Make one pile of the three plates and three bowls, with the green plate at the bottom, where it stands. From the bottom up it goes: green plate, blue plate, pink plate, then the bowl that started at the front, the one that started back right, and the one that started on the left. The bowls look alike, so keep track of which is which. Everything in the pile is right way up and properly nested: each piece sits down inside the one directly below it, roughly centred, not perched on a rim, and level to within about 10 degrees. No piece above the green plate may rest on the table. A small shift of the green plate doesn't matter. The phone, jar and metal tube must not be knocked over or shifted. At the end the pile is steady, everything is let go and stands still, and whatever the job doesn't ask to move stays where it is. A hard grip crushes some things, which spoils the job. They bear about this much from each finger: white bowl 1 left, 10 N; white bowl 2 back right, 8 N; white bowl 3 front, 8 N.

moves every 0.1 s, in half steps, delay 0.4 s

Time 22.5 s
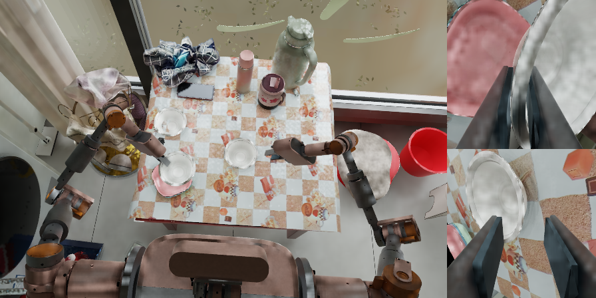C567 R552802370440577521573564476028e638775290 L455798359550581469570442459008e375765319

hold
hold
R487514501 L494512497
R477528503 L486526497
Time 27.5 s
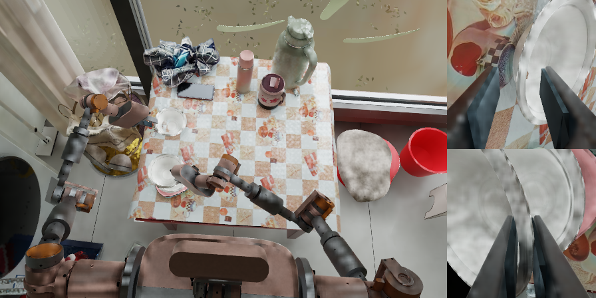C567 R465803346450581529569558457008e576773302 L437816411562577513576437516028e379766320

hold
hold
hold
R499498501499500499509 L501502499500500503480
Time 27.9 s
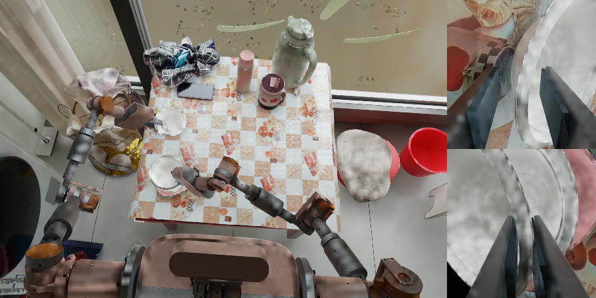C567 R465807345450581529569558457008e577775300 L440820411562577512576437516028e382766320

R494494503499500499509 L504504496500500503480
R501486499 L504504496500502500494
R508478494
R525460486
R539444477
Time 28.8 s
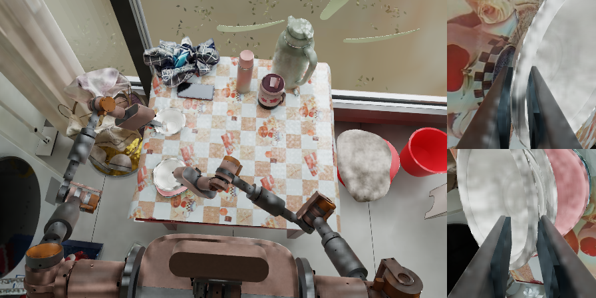C567 R469802343451582528570557456016e578774301 L441821410561578512577437515009e382767320

R568462463500500500531 L517426432500530497500
R542476477501500501511e534494511 L524428408501544496500
R518488490e521490515 L525434395500552497500
R507496499 L526438391499554496500
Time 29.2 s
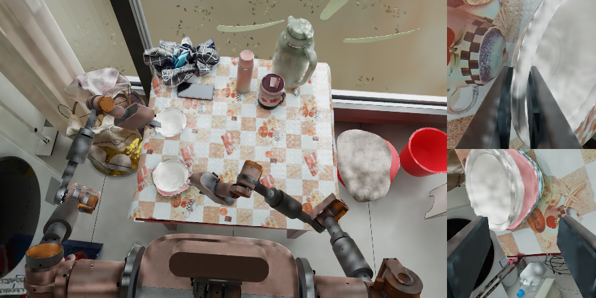C567 R485789333451582529570557457056e588776302 L442814407562578509577437513008e380766320

L525440390499554496500e507496507
L525442390499552496500e514500508
L526454397500546497500
Re507488516 L525468401500542497500
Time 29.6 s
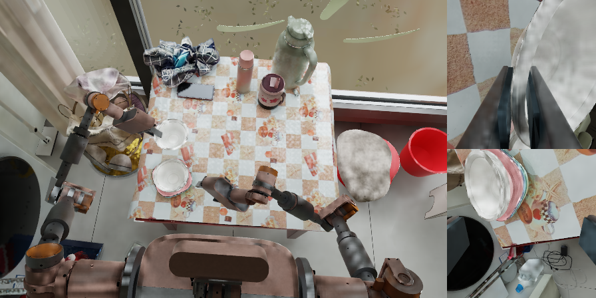C567 R493784329450581529569558457077e594776303 L447800387564576488575435488008e377765320

Re509486517 L517492429500526497500
L511508455501510499500
L506510480
L501504493
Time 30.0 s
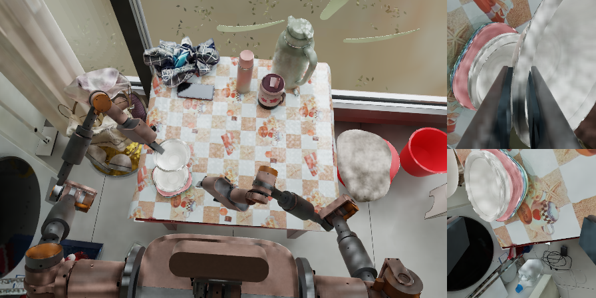C567 R493784329450582529569558457077e594775303 L452790366557575466565433464008e378764321

hold
hold
hold
hold
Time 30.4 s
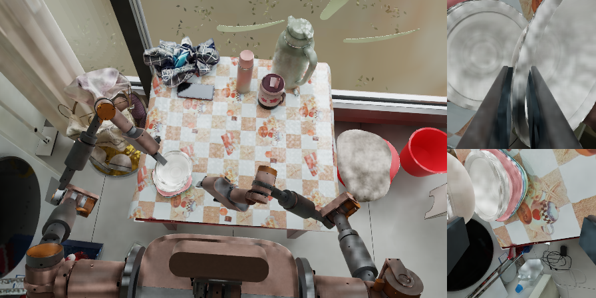C567 R493784329450582529569558457077e595774305 L454790357555574462561433458008e378767319

hold
L493514501
L484526501499500499500
L475548503497500497500
L469564503
L476562502
L489554500
L497536500
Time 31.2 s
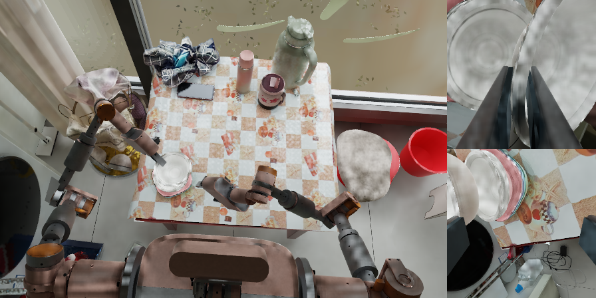C567 R493784329450582529569558457077e595774305 L452794357556573461560432457008e377767317

L499522499
L500510500
hold
hold
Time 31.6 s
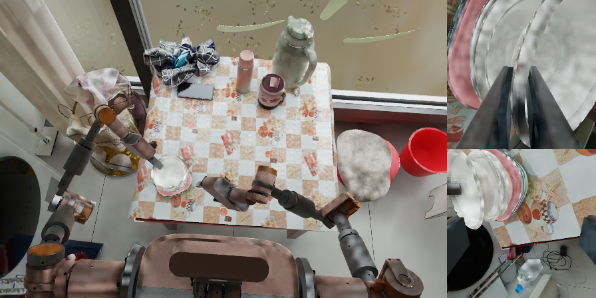C567 R493784329450582529569558457077e595774305 L448805358556573461560432458008e376770314

hold
hold
L501496499499500499509
L504492496499500499509
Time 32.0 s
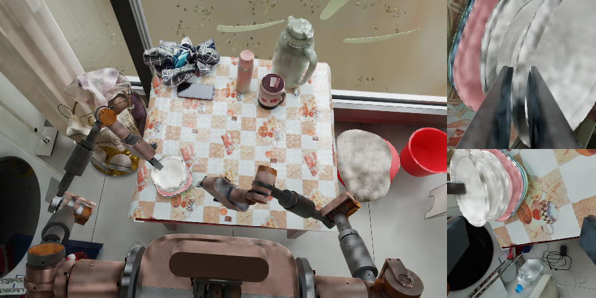C567 R493784329450582529569558457077e595774305 L448807358556573461560432459008e376770313

L497486503
L489482509
L470466521
L455452531
L431440550501500501511
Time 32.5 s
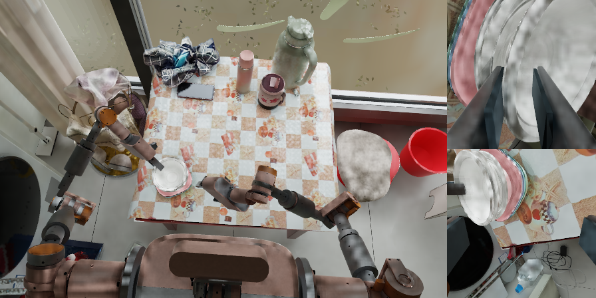C567 R493784329450582529569558457077e595774305 L448807358556573460560431459017e376770314

L415436560501500501511
L410440565500498500540
L411444564500498500540
L435460546500498500531
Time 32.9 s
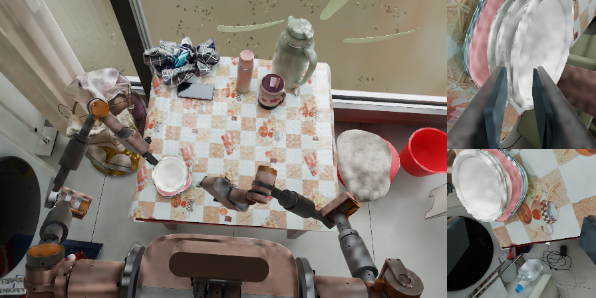C567 R493784329450582529569558457077e595774305 L442799362556572460559431459021e373765318

L459474530500498500511
L480488514
L494496506
hold
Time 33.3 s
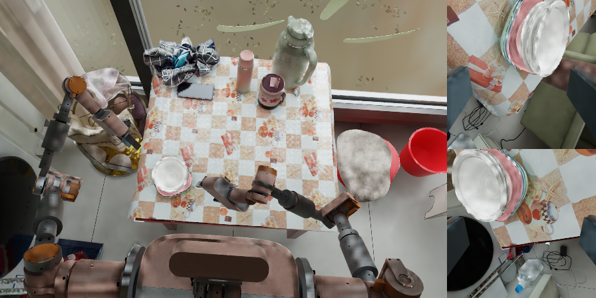C567 R493784329450582529569558457077e595774305 L424788374556573460559431458071e369753325

hold
hold
hold
hold
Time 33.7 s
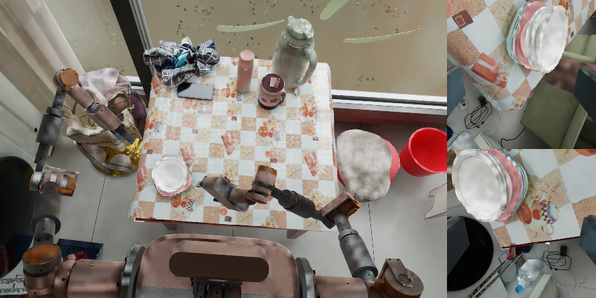C567 R493784329450582529569558457077e595774305 L421785377557572461560431459078e368750327

hold
hold
hold
hold
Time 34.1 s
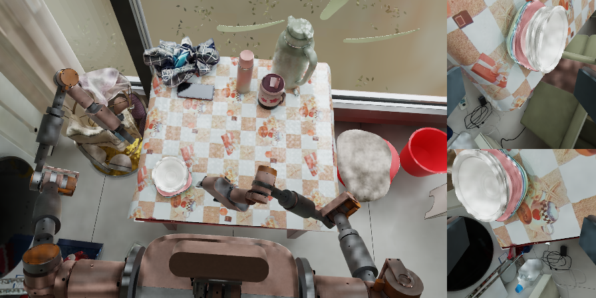C567 R493784329450582529569558457077e595774305 L421785377557572461560431459078e368750327

hold
hold
hold
hold
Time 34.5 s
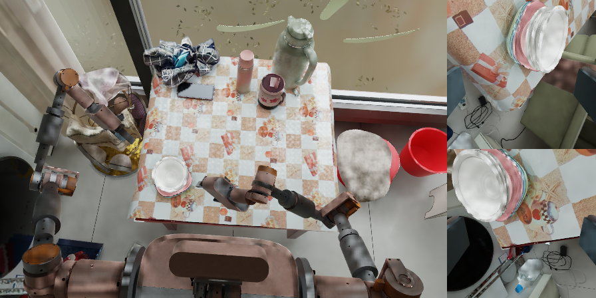C567 R493784329450582529569558457077e595774305 L421785377557572461560431459078e368750327

done
